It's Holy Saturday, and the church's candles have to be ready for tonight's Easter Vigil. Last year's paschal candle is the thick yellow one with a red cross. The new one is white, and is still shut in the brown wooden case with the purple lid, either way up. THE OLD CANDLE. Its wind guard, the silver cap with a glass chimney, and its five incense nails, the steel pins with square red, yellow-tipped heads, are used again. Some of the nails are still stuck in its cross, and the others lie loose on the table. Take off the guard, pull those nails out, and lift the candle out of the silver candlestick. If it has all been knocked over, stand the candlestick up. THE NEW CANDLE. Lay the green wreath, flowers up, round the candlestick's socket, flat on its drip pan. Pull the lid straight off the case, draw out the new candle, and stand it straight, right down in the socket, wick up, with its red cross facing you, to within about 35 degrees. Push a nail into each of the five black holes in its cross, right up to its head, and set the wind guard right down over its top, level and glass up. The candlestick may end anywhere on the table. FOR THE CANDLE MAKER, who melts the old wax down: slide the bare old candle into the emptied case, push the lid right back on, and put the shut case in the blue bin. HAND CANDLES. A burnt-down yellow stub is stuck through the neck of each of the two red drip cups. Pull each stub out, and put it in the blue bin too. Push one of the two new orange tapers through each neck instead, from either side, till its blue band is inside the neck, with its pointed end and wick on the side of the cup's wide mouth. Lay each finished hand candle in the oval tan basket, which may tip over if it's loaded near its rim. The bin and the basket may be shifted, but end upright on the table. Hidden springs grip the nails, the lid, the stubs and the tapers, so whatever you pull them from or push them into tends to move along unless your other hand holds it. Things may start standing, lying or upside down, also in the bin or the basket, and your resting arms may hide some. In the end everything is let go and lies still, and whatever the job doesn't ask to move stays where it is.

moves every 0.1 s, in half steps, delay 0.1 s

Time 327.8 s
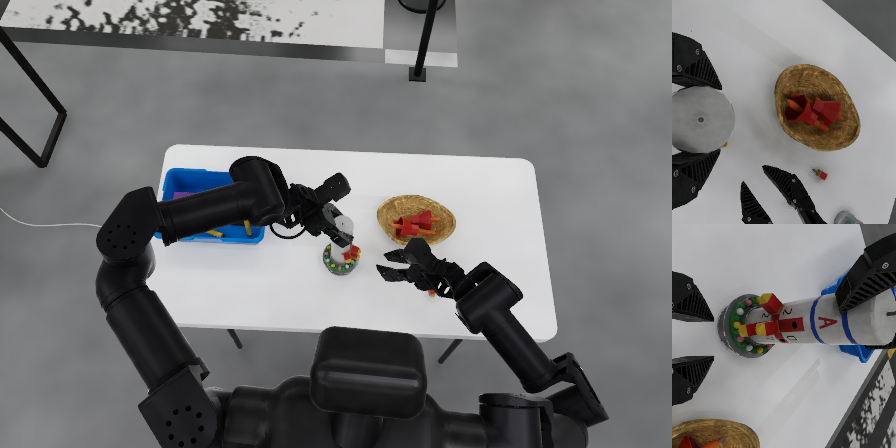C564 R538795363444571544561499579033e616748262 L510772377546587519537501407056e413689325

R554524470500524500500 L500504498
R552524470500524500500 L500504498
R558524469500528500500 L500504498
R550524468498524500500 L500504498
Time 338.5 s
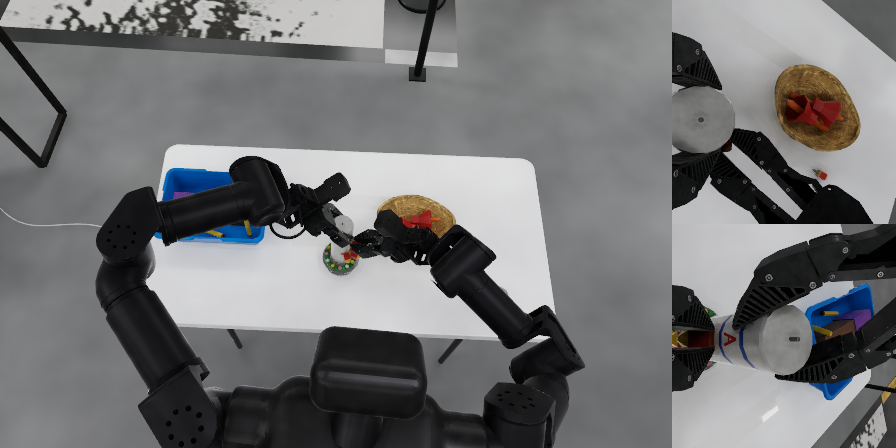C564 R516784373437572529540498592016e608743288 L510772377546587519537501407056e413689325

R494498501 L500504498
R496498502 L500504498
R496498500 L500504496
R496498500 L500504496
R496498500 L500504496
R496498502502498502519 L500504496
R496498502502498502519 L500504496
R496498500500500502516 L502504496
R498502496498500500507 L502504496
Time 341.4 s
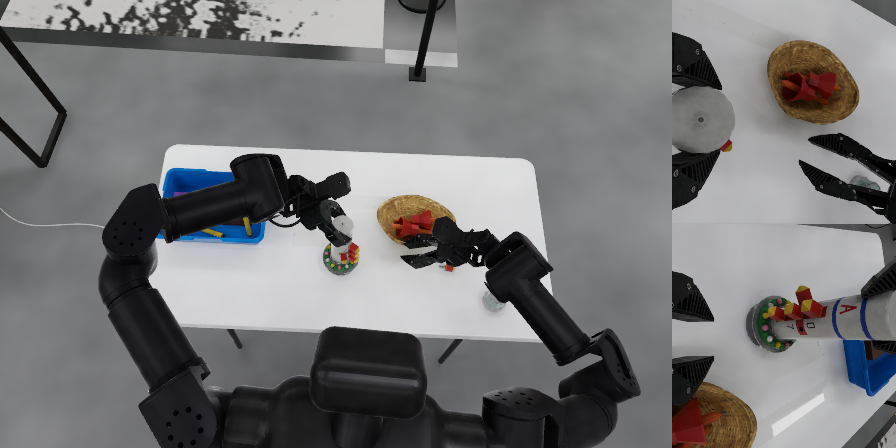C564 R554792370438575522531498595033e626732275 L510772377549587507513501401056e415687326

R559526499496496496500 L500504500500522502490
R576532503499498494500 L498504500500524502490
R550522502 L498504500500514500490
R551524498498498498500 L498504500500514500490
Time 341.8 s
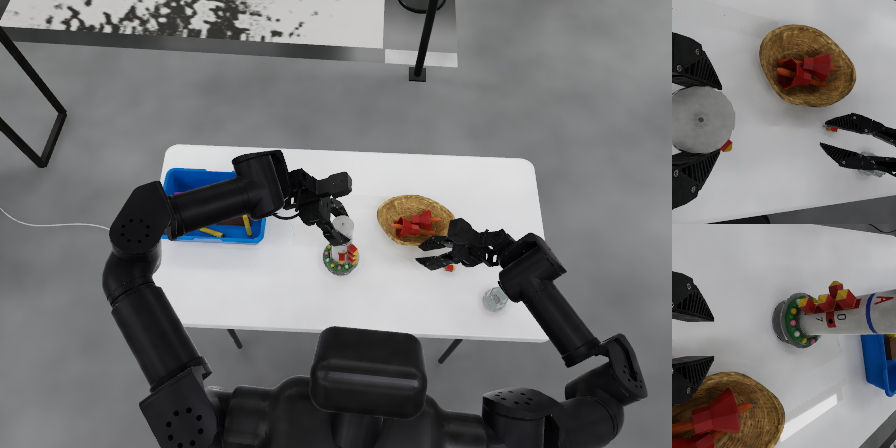C564 R564797370439577519528498596033e628731274 L510772376549587500499501400056e417687327

R559526499496494498500 L498504500500522500490
R576534501497496494500 L498504502500526500490
R550520504 L498504502500516500490
R550518502498498496500 L500504502500514500490
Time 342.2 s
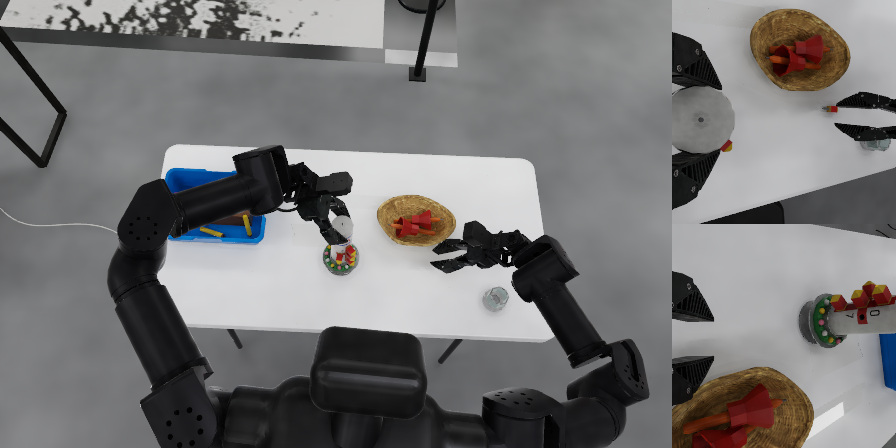C564 R575801370440579516524499597033e628730274 L510772376549587493484501401056e420688328

R560522501 L498504500500522500490
R572530504498498496500 L498504502500524500490e517520510
R546520503 L498504502500514500490e511518505
R542520505498496498500 L500504502500516500490
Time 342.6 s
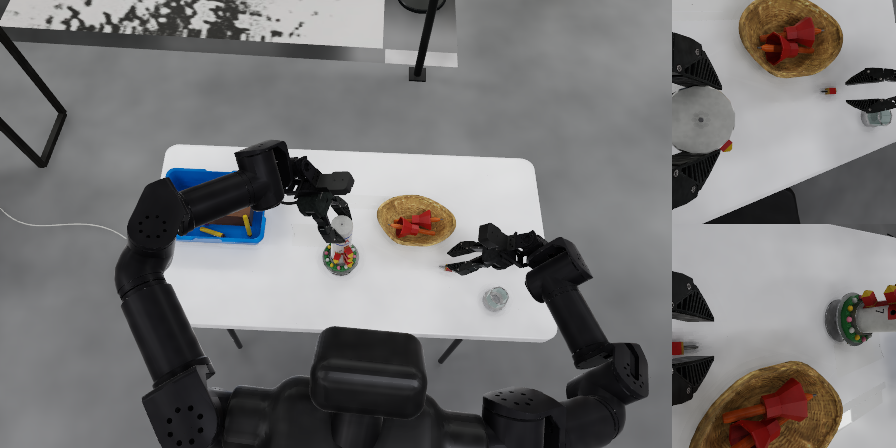C564 R587806370442580514522499598033e627730275 L509772376547587486471500404056e422690329

R546522503498494498500 L500504500500520500490
R552526504 L500504502500518500490
R540518505500498498500 L500504502500516500490
R526514503 L500504502500510500490
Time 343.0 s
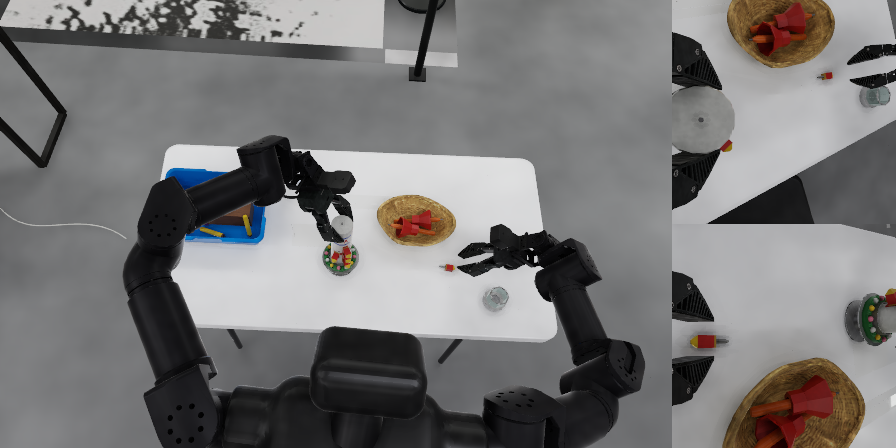C564 R595810370443581511518500598033e625731278 L509772376545587479458500409056e426691331

R505514505 L500504502500510500490
R494518503 L500504502502514500490
R490520503 L500504502502512500490
R494516503 L500504502500510500490
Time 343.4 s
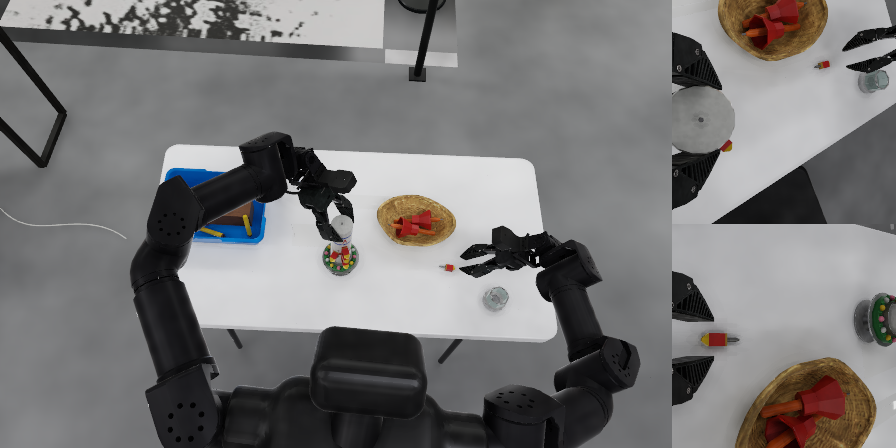C564 R595813370443581511518500598033e624733280 L509772376543587476451500413056e428693332

R494514503 L500504502500510500490
R493514505500500498500 L500504502502510500490
R493516505 L500504500502510500490
R494512503 L500504500500506500490
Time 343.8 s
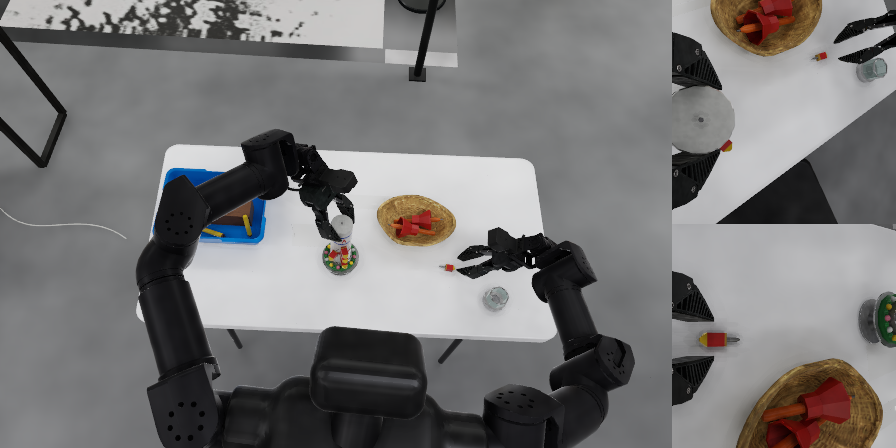C564 R594816370443582510518500598033e622734281 L509772376541587473445500416056e431694333

R498506502 L500504500500516500490
L500504500500526500490
L502504502500516500490
L502504502
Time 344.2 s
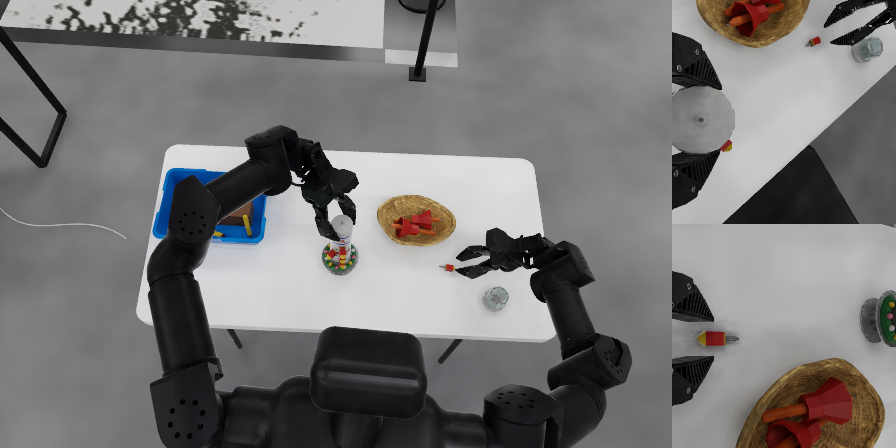C564 R594816371443582511518500598033e622734281 L509772376537587468436499423056e435696334

L500504500
L500504500
L502504502
L502504502
L500504500
L500504500
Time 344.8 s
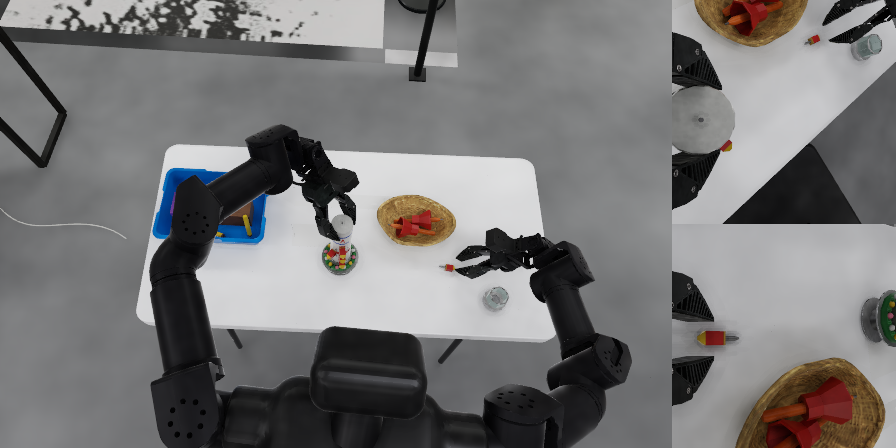C564 R594817371443582511518500598033e622734281 L509772376537587468436499423056e436696334

L500504500
L502504500
L502504500
R490510503 L502504502
R483518504 L502504502
R479518504 L500504500
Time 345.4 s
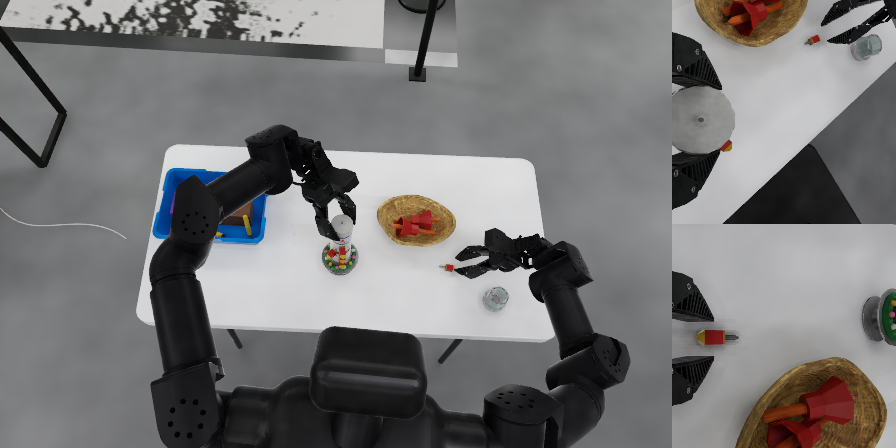C564 R592819371443582511518500598033e621735282 L509772376537587468436499423056e436696334

R490508503 L500504500
R492506503 L500504500
R494508503 L502504500
R490510503 L502504500
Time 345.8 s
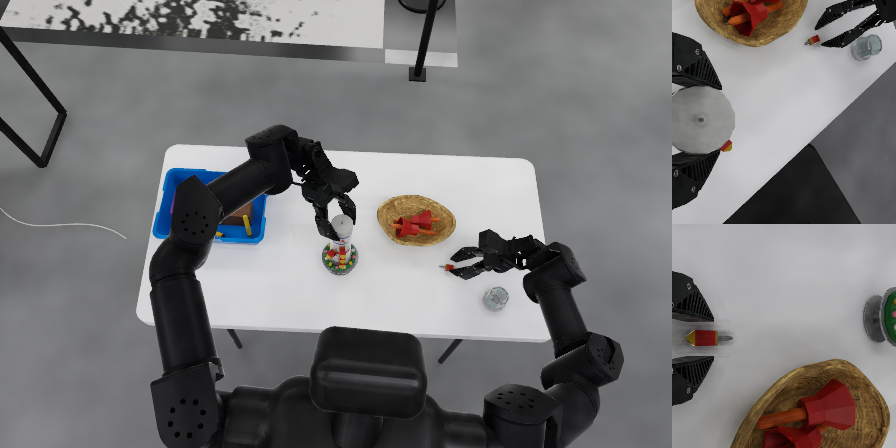C564 R590821371443582511518500598033e619736283 L509772376537587468436500423056e436696334

R492510503 L502504502
R492510503 L502504502
R494508503 L500504500
R496504504500502500473 L500504500
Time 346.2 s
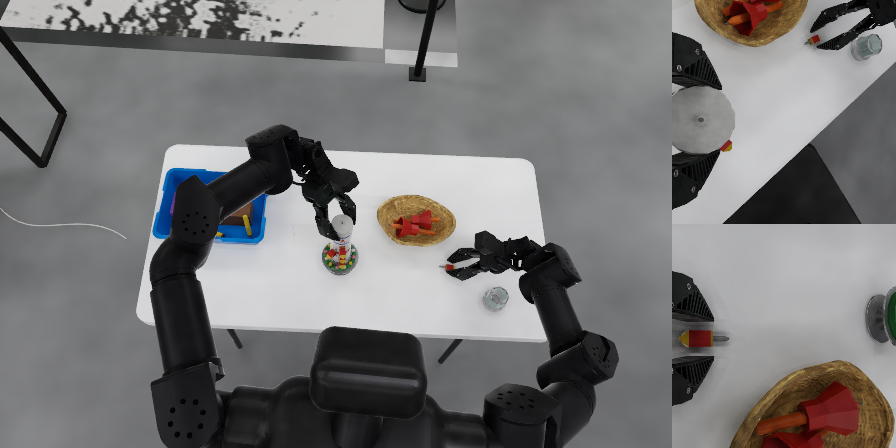C564 R589823371443582510518500598033e618737283 L509772376537587468436499423056e436696334

R500500502500502500473 L500504500
R500498500500500500480 L502504500
R500498500500500500491 L502504500
R500498500500500500491 L502504500
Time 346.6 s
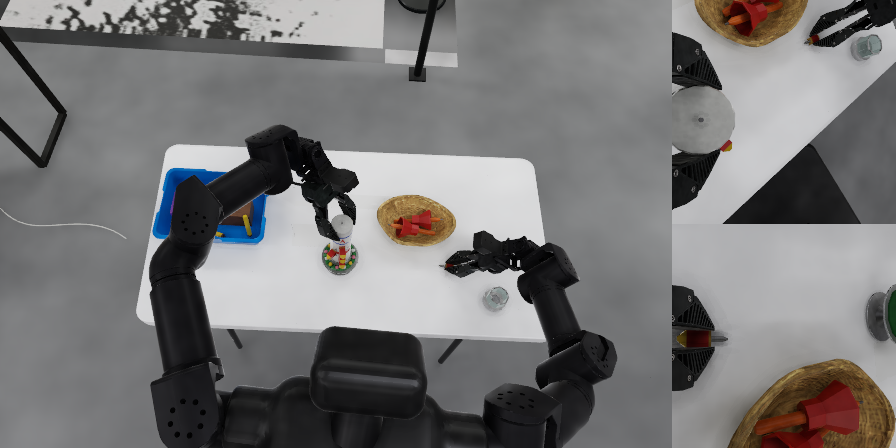C564 R588823372443582511519500598016e618737283 L509772376537587468436500423056e436696334

R500498500500500500491 L500504500
R502500498 L502504500
L502504500
L502504502
L502504502
L500504500
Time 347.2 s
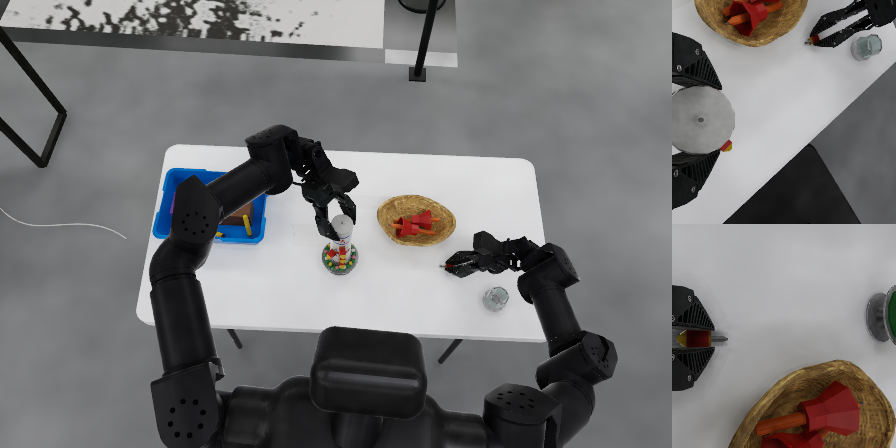C564 R588823372443582511519500598016e618737283 L509772376537587468436499423056e436696334

L500504500
L500504500
L502504500
L502504500
R492474499 L502502502
R484450498500504500490 L502500502
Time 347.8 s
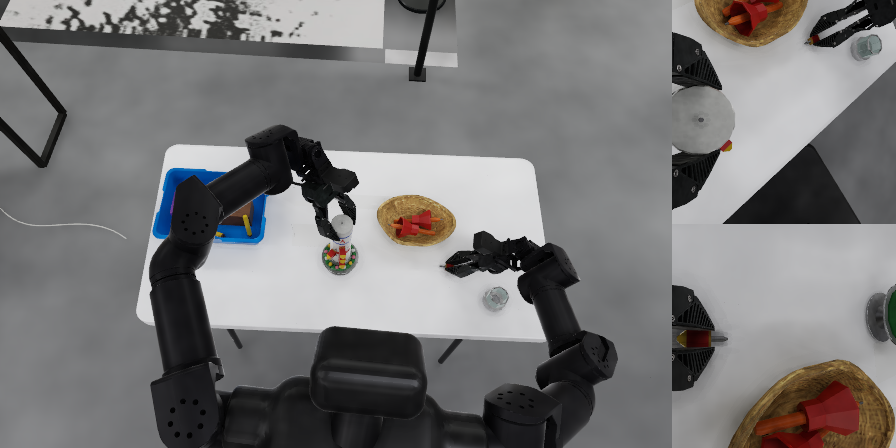C564 R588822371444582511519500598016e619737282 L509772376537587468436499423056e436696334

R460450497500508500490
R440466493500510500490
R437478489500508500490
R441478489500510500490
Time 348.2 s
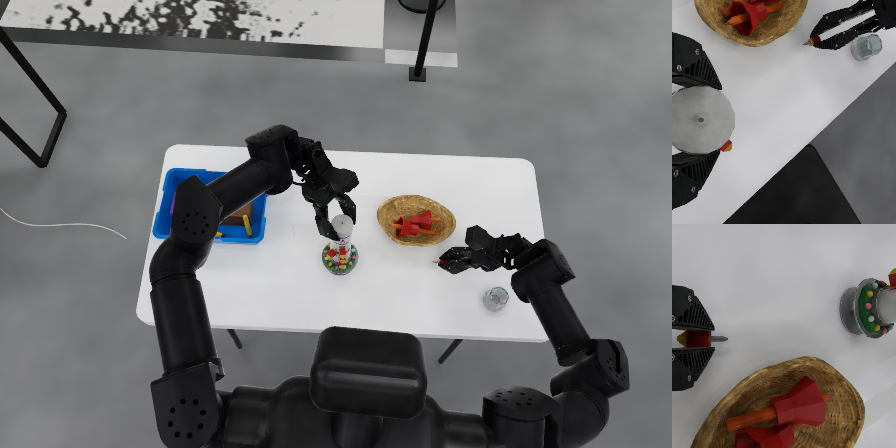C564 R579814371445582515526500596016e623735277 L509772376537587468436499423056e436696334

R437476491500512500490
R427472489500510500490
R453482492
R450482494500506500490
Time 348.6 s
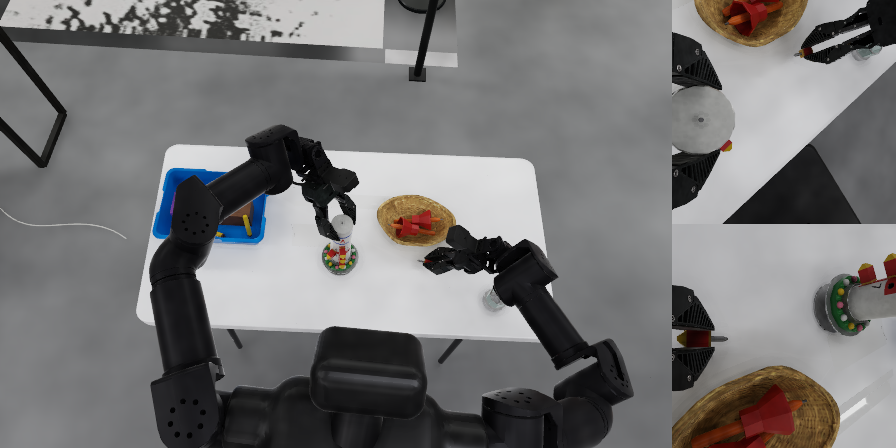C564 R567809370446582519533500594016e624736274 L509772376537587468436499423056e436696334

R442480493500514500490
R419468490502512502490
R449480492500506500490
R448480494500506500490
